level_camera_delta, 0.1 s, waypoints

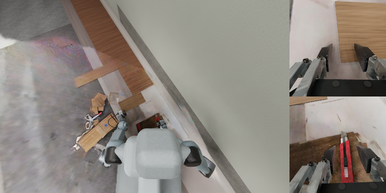R 166 1396 221, -22 70 68, 95 -1 31, 41. L -273 1465 341, -19 70 69, 92 -12 38, 41. Camera 1481, 0 94 34, 100 0 0

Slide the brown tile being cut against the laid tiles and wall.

R501500500500500501501 L502499501500500500499
